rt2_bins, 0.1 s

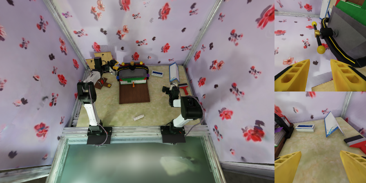R 386 -328 86, 90 -9 -42, -12 -99 -6, 93. L 548 169 226, 53 -80 -27, -17 22 -96, 47. Camera -167 -2 963, 50 -1 -86, -2 -100 0

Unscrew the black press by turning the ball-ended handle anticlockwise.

0 128 128 128 128 128 128 0 127 125 128 127 127 131 126
